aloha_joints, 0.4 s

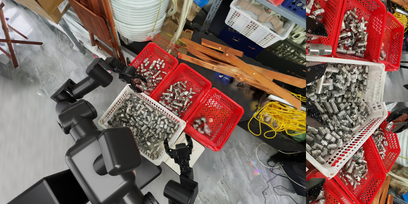R joints 2 -43 4 -160 -20 78 42, 316 -89 192, 34 66 -67, 91 -41 6, 71. L joints 15 36 22 -141 -6 52 -84, 339 246 169, 31 -64 -70, -90 -44 1, 22. Camera 198 -39 1254, 12 16 -98, 80 -60 0
[0.270, 0.621, 0.375, -2.453, -0.109, 0.902, -1.469, 0.26, 0.028, -0.747, 0.062, -2.800, -0.352, 1.361, 0.729, 0.87]

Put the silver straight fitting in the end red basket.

[0.090, 0.652, 0.289, -2.068, -0.080, 0.750, -1.350, 0.00, -0.447, -0.705, 0.659, -2.626, -0.342, 1.335, 0.735, 0.87]
